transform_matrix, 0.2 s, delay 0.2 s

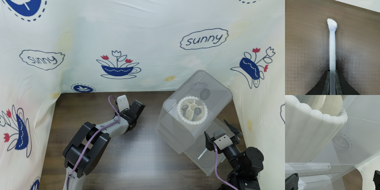R 268 -292 190, 93 25 -26, 35 -75 56, 89. L 432 117 13, 62 24 -74, 34 -94 -1, 6. Camera 60 40 938, 45 -3 -89, -3 -100 2
right matrix: 0.057 0.353 0.934 0.268 0.618 -0.747 0.245 -0.292 0.784 0.563 -0.261 0.190; gripper: 0.089
left matrix: 0.701 0.344 0.624 0.432 0.250 -0.939 0.237 0.117 0.667 -0.010 -0.745 0.013; gripper: 0.006

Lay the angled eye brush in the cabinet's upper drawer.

right matrix: 0.094 0.386 0.918 0.256 0.629 -0.738 0.246 -0.302 0.772 0.554 -0.312 0.192; gripper: 0.090
left matrix: 0.703 0.336 0.627 0.427 0.238 -0.942 0.239 0.117 0.670 -0.019 -0.742 0.040; gripper: 0.000
